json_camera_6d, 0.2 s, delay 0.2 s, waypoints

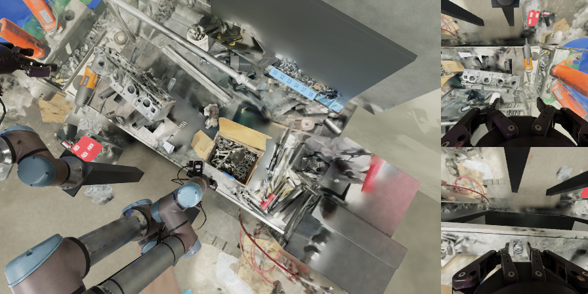R -67 129 1133, 12 -11 99, -88 -48 6, 43. L -550 -274 790, 28 -31 91, -84 -54 7, 88. Camera 1170, 0 -12 -99
{"right": {"position": [-0.067, 0.129, 1.133], "rotation": [-0.466, 0.871, 0.153, -0.876, -0.479, 0.058], "gripper": 0.043}, "left": {"position": [-0.550, -0.274, 0.790], "rotation": [-0.468, 0.779, 0.417, -0.837, -0.543, 0.075], "gripper": 0.088}}

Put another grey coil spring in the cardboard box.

{"right": {"position": [-0.067, 0.129, 1.133], "rotation": [-0.463, 0.873, 0.156, -0.877, -0.476, 0.058], "gripper": 0.000}, "left": {"position": [-0.550, -0.274, 0.790], "rotation": [-0.468, 0.779, 0.417, -0.837, -0.543, 0.075], "gripper": 0.088}}
